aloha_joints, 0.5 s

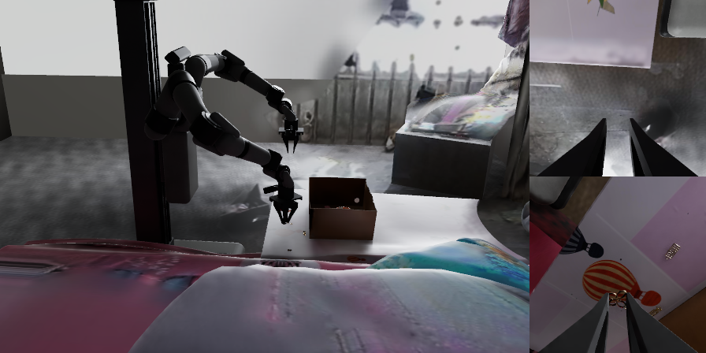R joints -59 50 -81 -104 -24 9 -62, 388 -143 42, -1 -1 -100, 75 66 -1, 16. L joints -70 75 -75 -116 2 32 -65, 382 280 171, 0 0 -100, -100 -2 0, 21. Camera 485 -1816 819, -10 93 -34, 99 10 0
[-1.220, 1.301, -1.315, -2.025, 0.041, 0.553, -1.133, 0.23, -1.022, 0.867, -1.412, -1.819, -0.413, 0.158, -1.087, 0.17]

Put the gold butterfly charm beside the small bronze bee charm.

[-1.220, 1.301, -1.315, -2.025, 0.041, 0.553, -1.133, 0.23, -1.017, 1.048, -1.385, -1.760, -0.392, -0.016, -1.007, 0.14]
